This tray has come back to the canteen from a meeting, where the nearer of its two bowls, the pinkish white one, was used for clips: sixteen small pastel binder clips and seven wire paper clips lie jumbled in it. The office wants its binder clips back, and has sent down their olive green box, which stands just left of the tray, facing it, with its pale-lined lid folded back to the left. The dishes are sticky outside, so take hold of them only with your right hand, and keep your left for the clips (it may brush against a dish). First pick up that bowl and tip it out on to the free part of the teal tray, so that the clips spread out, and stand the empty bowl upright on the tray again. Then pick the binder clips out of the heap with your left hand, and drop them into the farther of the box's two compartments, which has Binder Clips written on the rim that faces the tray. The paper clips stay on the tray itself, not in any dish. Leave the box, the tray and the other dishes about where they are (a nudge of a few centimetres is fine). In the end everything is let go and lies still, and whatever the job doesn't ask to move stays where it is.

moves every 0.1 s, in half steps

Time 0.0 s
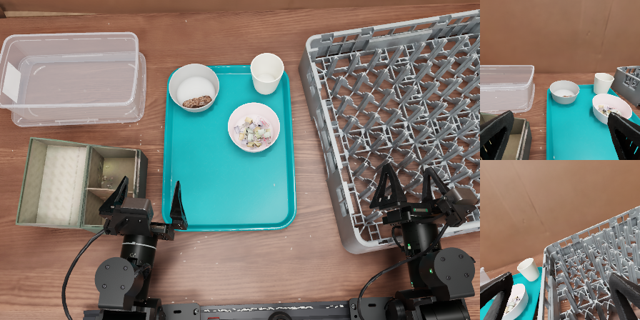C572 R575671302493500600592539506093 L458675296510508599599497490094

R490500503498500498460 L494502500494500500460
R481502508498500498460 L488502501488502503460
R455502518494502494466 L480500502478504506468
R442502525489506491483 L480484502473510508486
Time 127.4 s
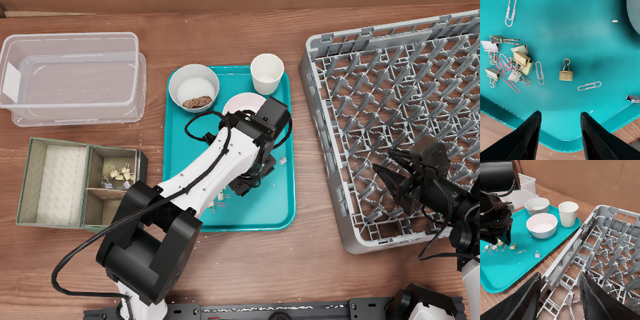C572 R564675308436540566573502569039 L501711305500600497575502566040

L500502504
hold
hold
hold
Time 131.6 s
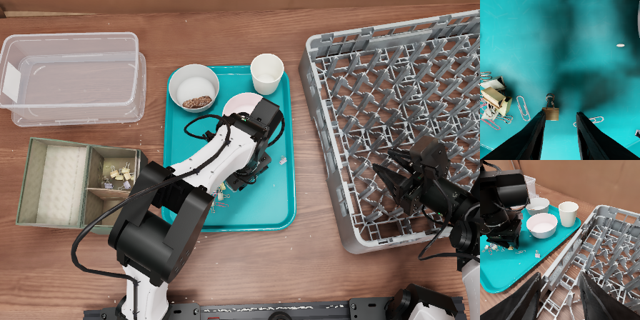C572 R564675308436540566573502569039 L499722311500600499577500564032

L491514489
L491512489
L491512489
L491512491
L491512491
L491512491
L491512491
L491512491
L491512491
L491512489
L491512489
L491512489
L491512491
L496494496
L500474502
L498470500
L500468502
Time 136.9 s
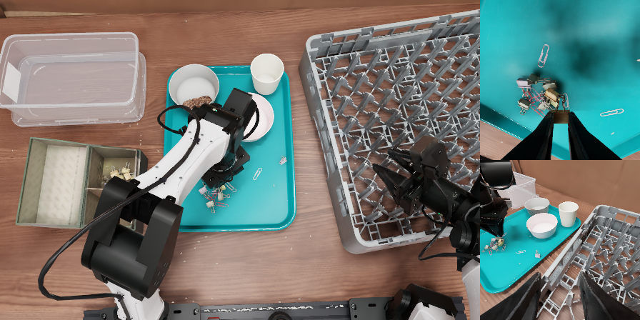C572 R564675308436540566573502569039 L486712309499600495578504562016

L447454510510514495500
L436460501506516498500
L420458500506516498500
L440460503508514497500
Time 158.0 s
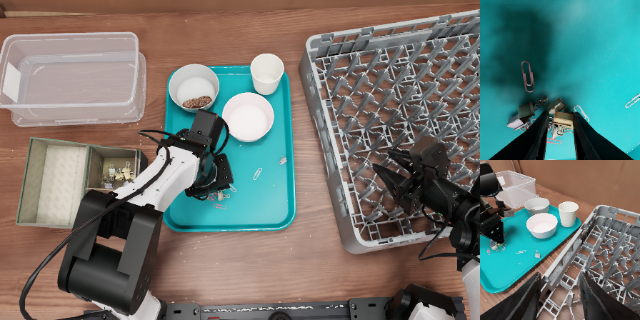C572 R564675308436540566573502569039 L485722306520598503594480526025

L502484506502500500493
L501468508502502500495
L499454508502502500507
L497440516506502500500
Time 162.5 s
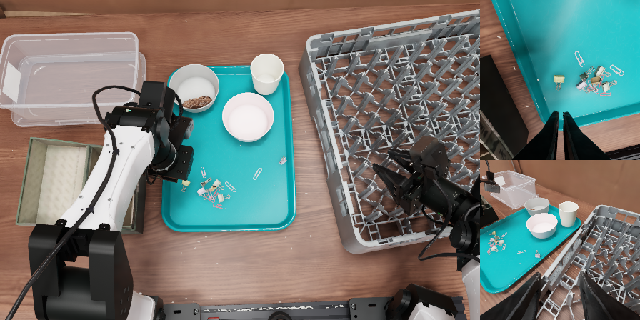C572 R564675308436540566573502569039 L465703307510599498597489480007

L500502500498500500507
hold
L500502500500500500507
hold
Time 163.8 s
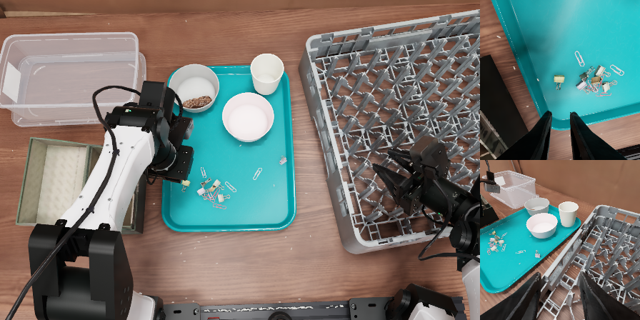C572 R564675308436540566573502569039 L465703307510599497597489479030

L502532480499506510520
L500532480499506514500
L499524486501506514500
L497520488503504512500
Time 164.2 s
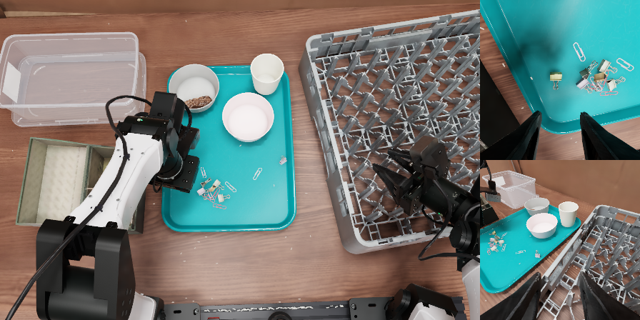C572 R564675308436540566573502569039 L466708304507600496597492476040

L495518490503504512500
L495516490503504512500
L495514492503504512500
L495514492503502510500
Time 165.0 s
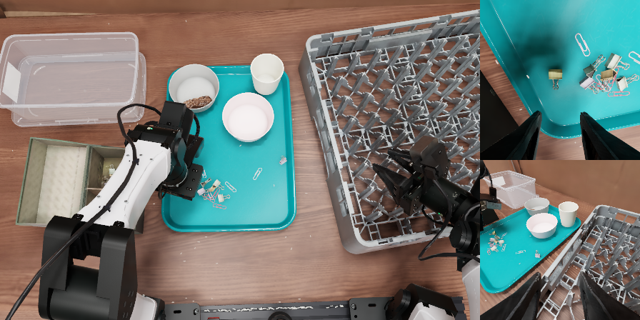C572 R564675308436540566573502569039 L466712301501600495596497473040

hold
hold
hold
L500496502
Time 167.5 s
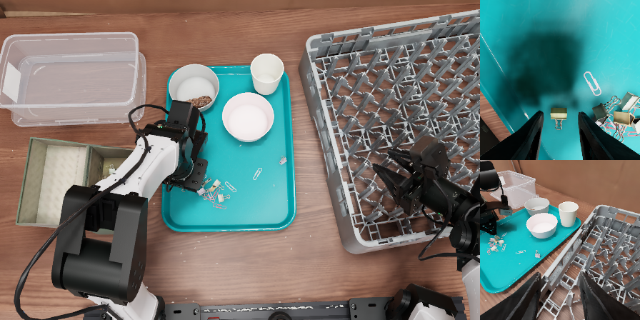C572 R564675308436540566573502569039 L467721308500600500596500473036

L493520493492498501500
L493518493492498501500
L493518493492498501500
L496514494
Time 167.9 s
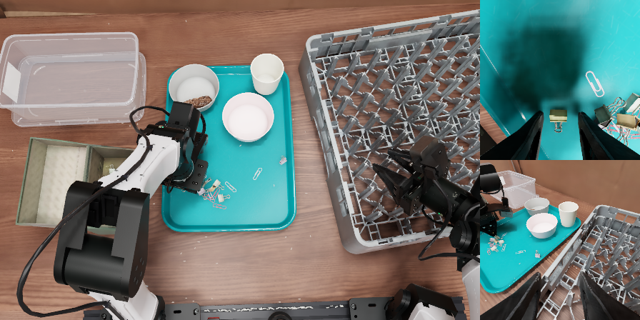C572 R564675308436540566573502569039 L467723308500600498596500473036

L496506498
L496502500
hold
hold
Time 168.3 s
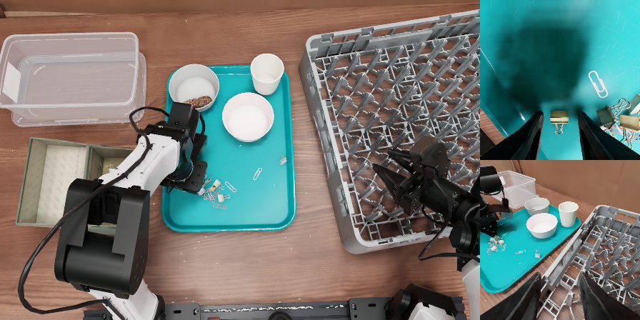C572 R564675308436540566573502569039 L467724307500600497597499474036

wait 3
L500500502500500500495
L500500502500500500495
L500500502500500502493
L498500502502500502493
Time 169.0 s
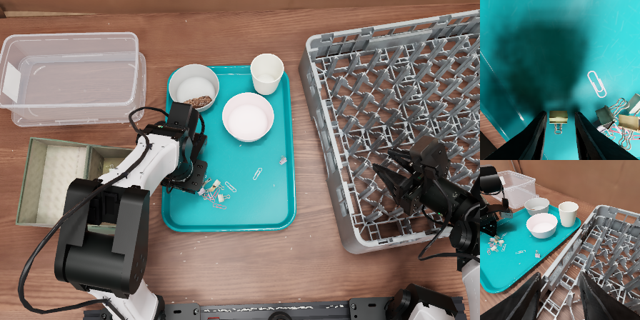C572 R564675308436540566573502569039 L467724307501600496597498474028

L498500502502500502493
L498500502500500502493
L496500500500500502493
L498500502500500502493
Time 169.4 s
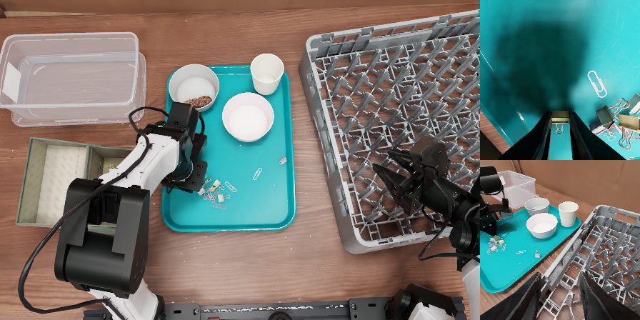C572 R564675308436540566573502569039 L467724307500600496597499474018

L498500502500500502493
L498500502500500502494
L500500502500500500494
L500500502502500500495
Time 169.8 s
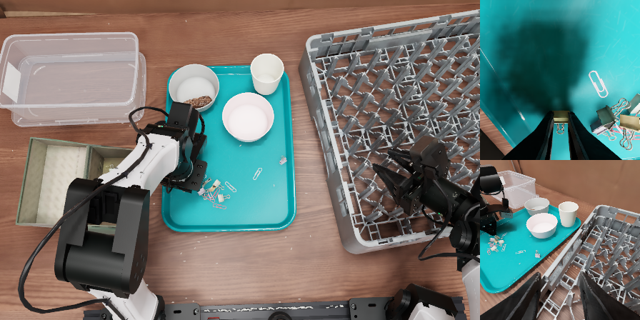C572 R564675308436540566573502569039 L467724307500600496597499474016

L500500500500500500495
L500482506500500500507
L501466510
L497440514504502498500
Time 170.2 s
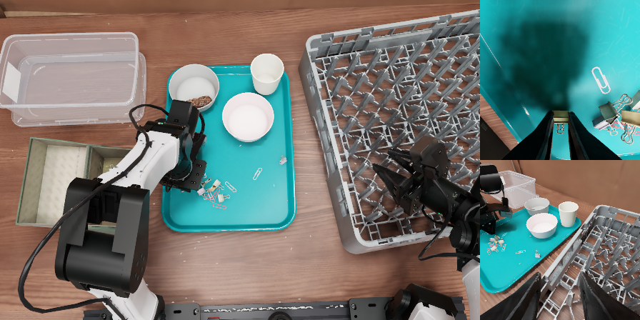C572 R564675308436540566573502569039 L466722307498600494597501474016

L495420516506506496500
L469400517510514495500
L448384522513524493500
L422384524515534491500
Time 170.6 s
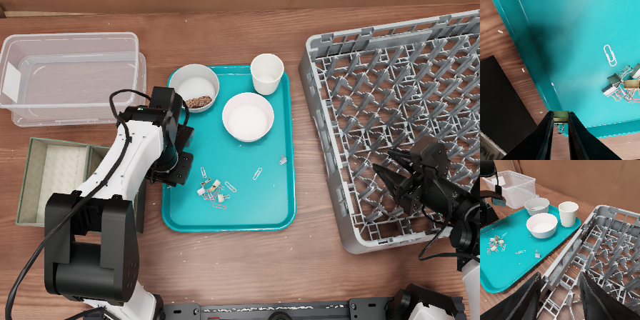C572 R564675308436540566573502569039 L460712307497599490596500472016

L411394521515542491500
L413424515513544493500
L425444512513544493500
L437458509511540493500
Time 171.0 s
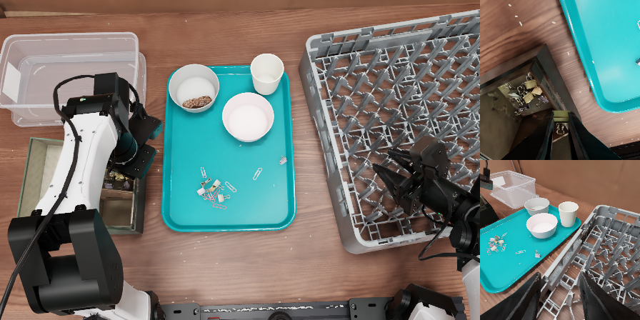C572 R564675308436540566573502569039 L442701308498600493591499459016

L458464507512534495500
L471480510512528495500
L481494510510522495500
L483500507507518493500
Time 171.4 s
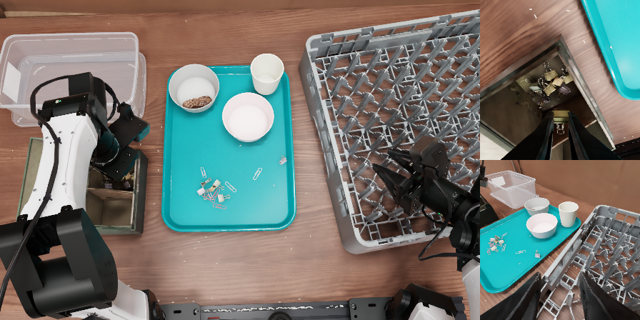C572 R564675308436540566573502569039 L434700308497600494586500450016

L486504505507514493500
L492508503506512494500
L498510500504512494500
L502514496502510494500
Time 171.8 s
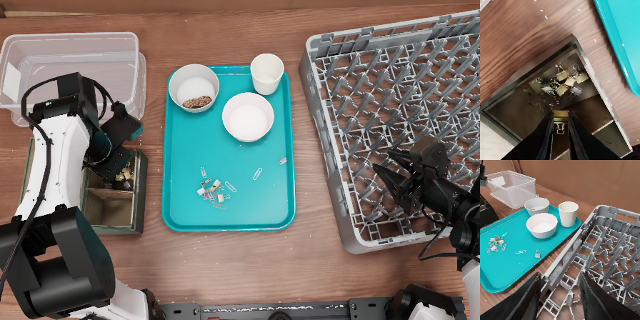C572 R564675308436540566573502569039 L431701310496600497584502446016

L500516494499510492500
L499518490499508492500
L501516492499508492500
L509510491499506492500
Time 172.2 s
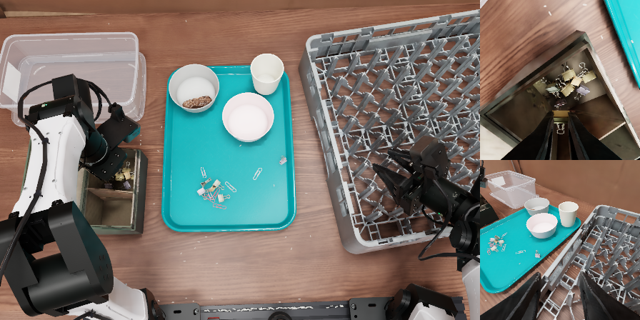C572 R564675308436540566573502569039 L429703310496600497583502445016

L513508493500506494500
L513506493502504494500
L513506493502504494500
L515506491501504492500
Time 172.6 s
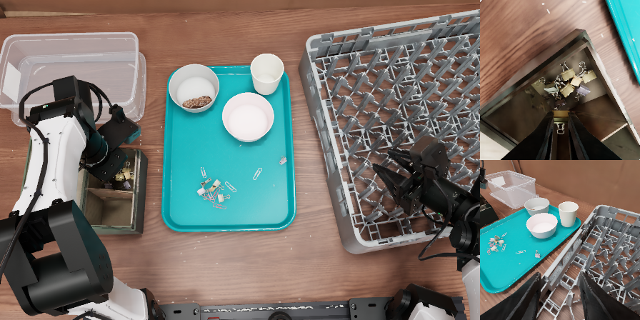C572 R564675308436540566573502569039 L429704309496600496583501444016

L514500495502504494500
L510496501504504494500
L508494503
L506494502
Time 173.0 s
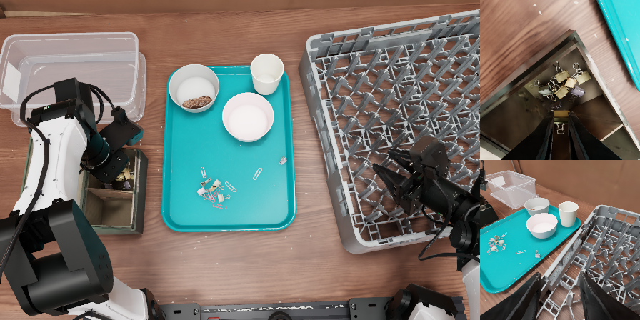C572 R564675308436540566573502569039 L430705309499600496582498443016

L502494502
L500492502
L498492502
L498494502
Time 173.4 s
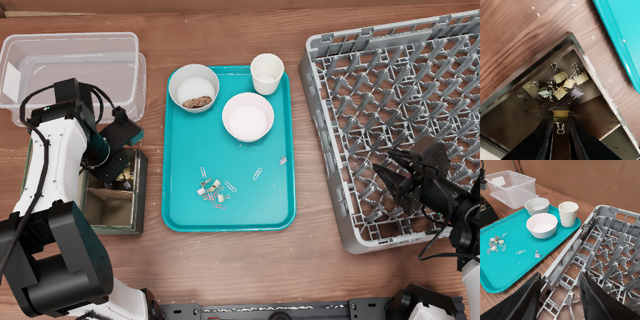C572 R564675308436540566573502569039 L431704309500600497582498443016

L498496500
hold
hold
hold
L498500500500498500514
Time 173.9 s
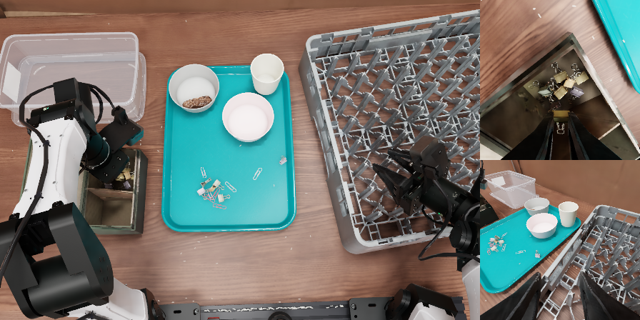C572 R564675308436540566573502569039 L431704309499600497582499443018

L498500500500498502508
hold
hold
hold
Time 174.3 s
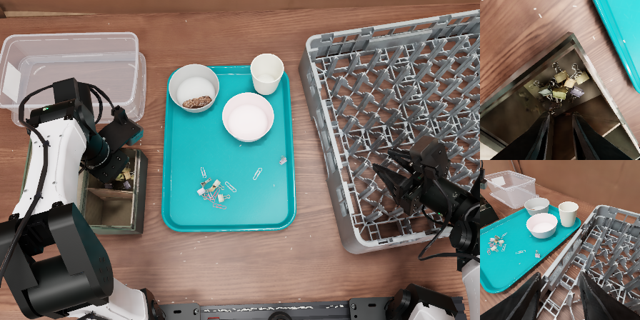C572 R564675308436540566573502569039 L430704309499600497582499443024

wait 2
L506480498498502500500
L514458497498506500500
L542458499500510502500
L563462511508514503500
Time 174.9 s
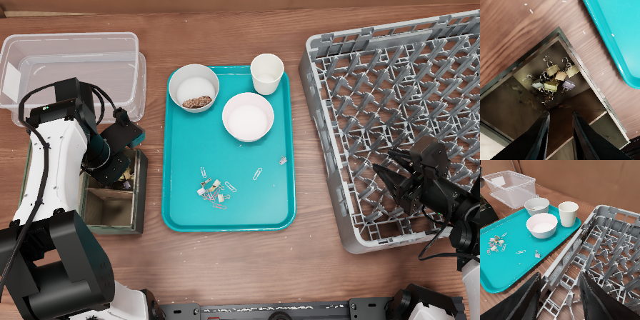C572 R564675308436540566573502569039 L434700307499600496580498441024

L585472507506516502500
L564484499502508500500
L565504489498508498500
L571518482496510498500
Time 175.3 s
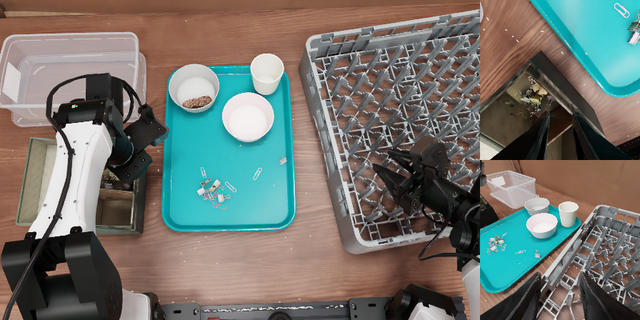C572 R564675308436540566573502569039 L445698308498600499575501434024

L587524481494514498500
L569518488498510500500
L567518491498508500500
L573520488498510500500
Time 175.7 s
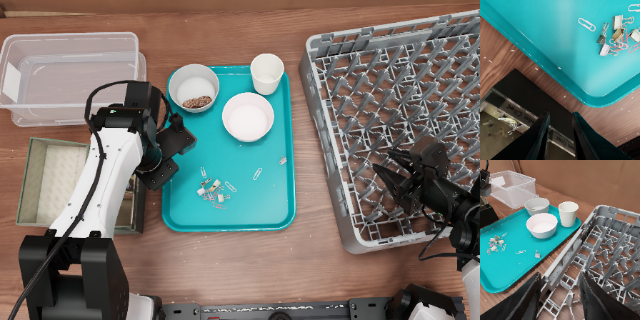C572 R564675308436540566573502569039 L457701306498600498570500428024

L583524487498512500500
L563522487498508500500
L563524487498508500500
L569528486496508500500
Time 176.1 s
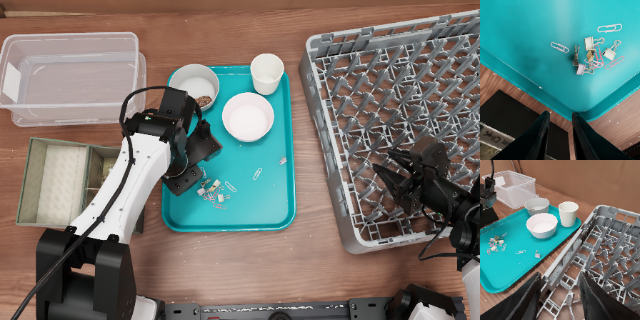C572 R564675308436540566573502569039 L469703305498600500564501424024

L563526487496508500500
L557532485494506502500
L553542484492506503500
L545556484490506503500
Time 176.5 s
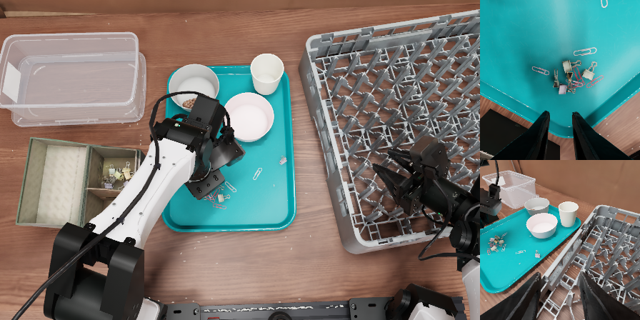C572 R564675308436540566573502569039 L479706304499600502560502420024

L529564484490506503500
L513552485490504505500
L507548485488502505500
L505546490492502505500
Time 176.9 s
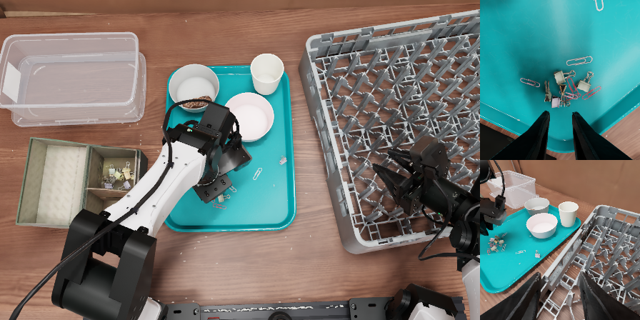C572 R564675308436540566573502569039 L481711304499600502559502419024

L503548490492502505500
L501540484490502505500
L501536488490502505500
L501534490492502503500
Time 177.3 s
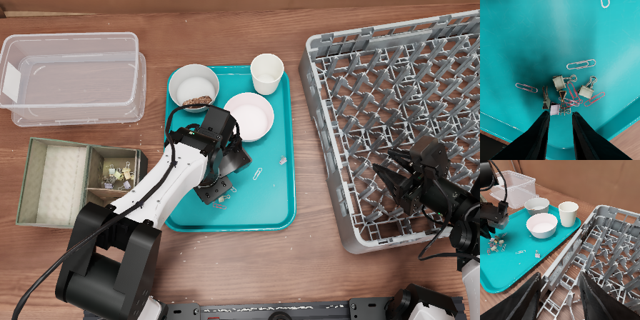C572 R564675308436540566573502569039 L481715304499600502559502419024

L501538490492502503500
L499538486490502505500
L497540488490502505500
L497534488490502505500
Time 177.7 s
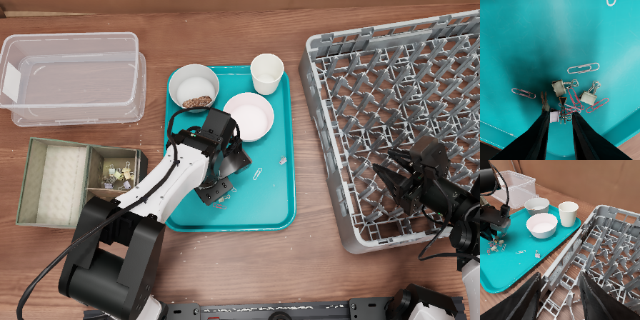C572 R564675308436540566573502569039 L481718304499600501559501419024

L497528488492502505500
L497522488492502503500
L499520490492502503500
L499520490492502503500
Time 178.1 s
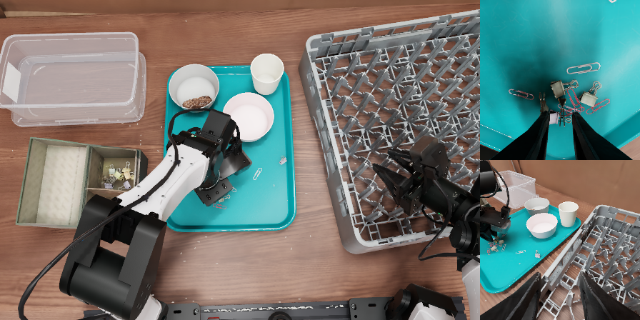C572 R564675308436540566573502569039 L481719303499600501559501419024

L499520490492502503500
L499516492494502502500
L500508496
L502504498
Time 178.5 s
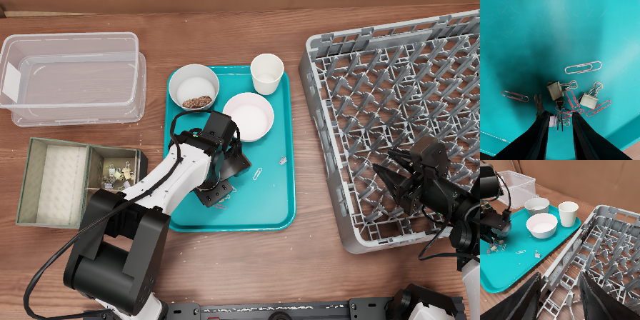C572 R564675308436540566573502569039 L481721303498600498559500419024

hold
hold
hold
hold
L500500500500502500495
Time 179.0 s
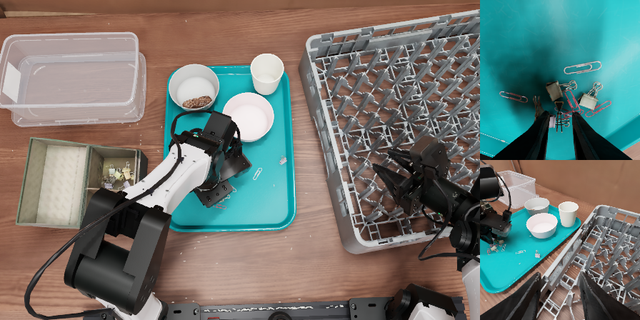C572 R564675308436540566573502569039 L481721302498600498559499419023

L496502500500502500495
L496502500500502500493
L496502498500500500493
L498480502500500500493
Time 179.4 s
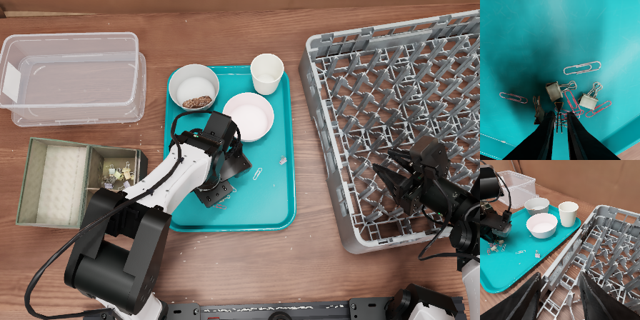C572 R564675308436540566573502569039 L481721302498600498558499419014

L501458508500500500495
L503438514502500500495
L509420531510498497495
L511432533514498495495
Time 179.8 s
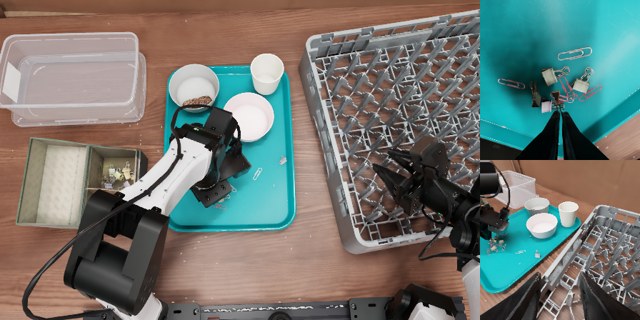C572 R564675308436540566573502569039 L480717300495600492558496419005

L510448529514498495500
L508462523512498495500
L506468520510498495500
L506468522512498495507
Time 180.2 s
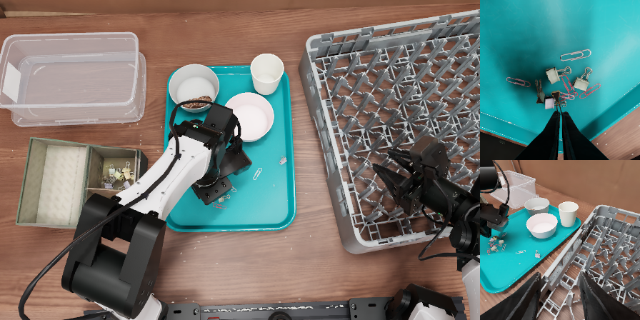C572 R564675308436540566573502569039 L480714302496600494558497419005

L506468522512498495500
L505472518510498495500
L503482512506498498500
L500494504
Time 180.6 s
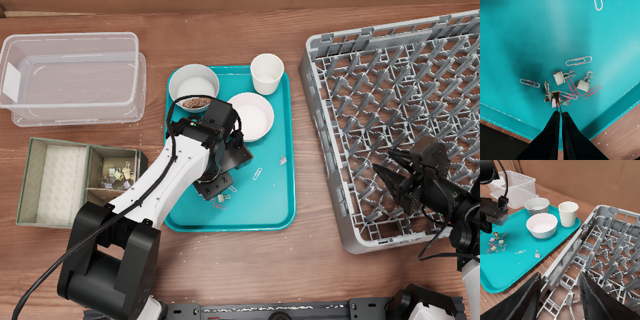C572 R564675308436540566573502569039 L481711304498600498558500419005

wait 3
L492502501
L486502501
L466506501
L448510500
L437518495
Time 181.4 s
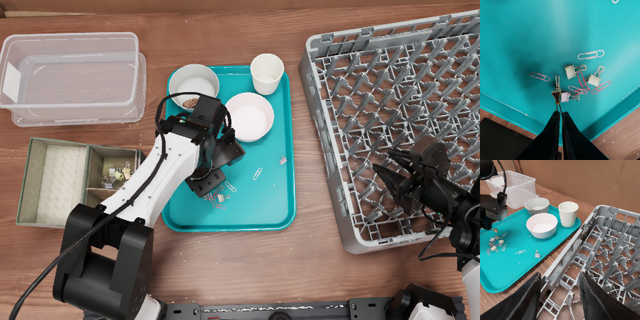C572 R564675308436540566573502569039 L476710306498600499560500420005

L443526489496506500500
L451530486496508502500
L469526484496508500500
L479528484496508500500
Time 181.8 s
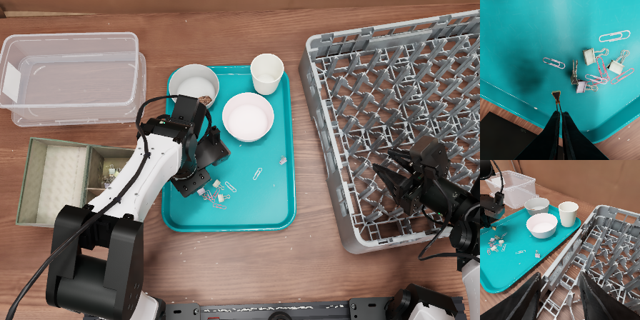C572 R564675308436540566573502569039 L470712306498600499560501420005

L483530483496506500500
L482532481494504502500
L482534481494504502500
L482534481494504502500
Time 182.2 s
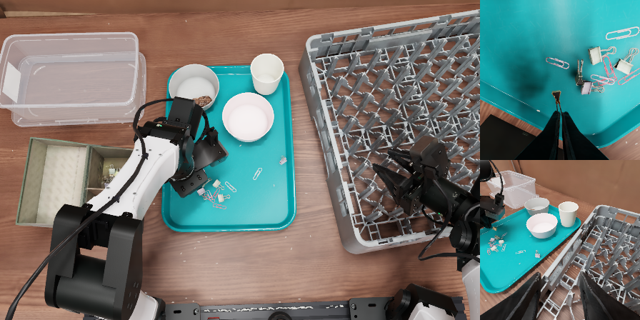C572 R564675308436540566573502569039 L469714307499600501559502419005

L482538479492502503500
L482538479490502503500
L484536479490502503500
L486534477490502503500
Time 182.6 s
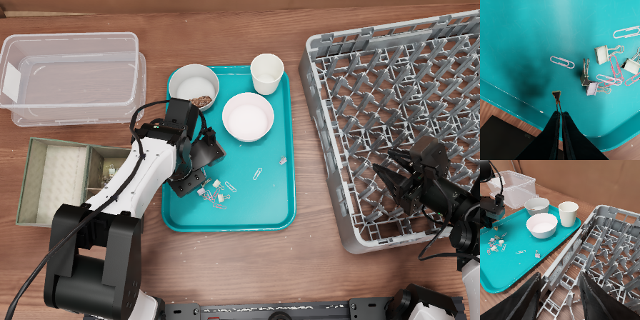C572 R564675308436540566573502569039 L468715307499600503559503419005

L488534475488502503500
L488532475488502503500
L488532475488502503500
L490532475488502503500
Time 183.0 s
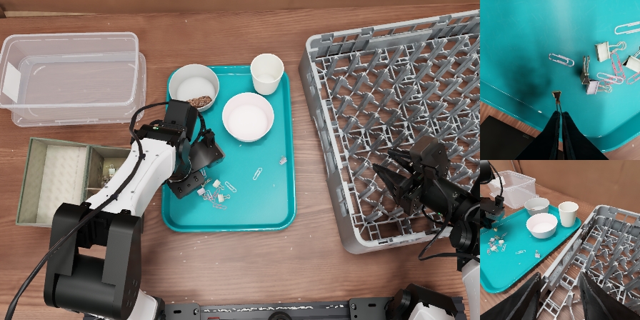C572 R564675308436540566573502569039 L467716306499600501559501419005

L492526481490502503500
L495516488
L496506496
hold
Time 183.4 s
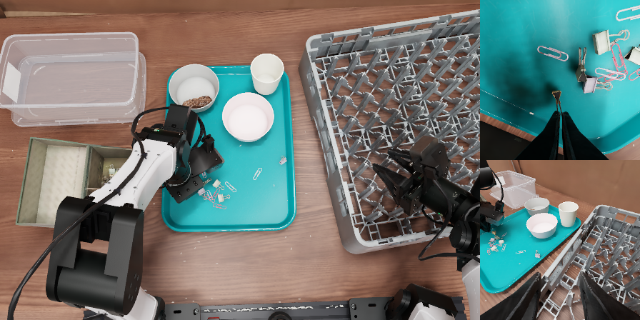C572 R564675308436540566573502569039 L466719304498600498558499419005

hold
hold
hold
L500500500500500500530
L500500500500500500530
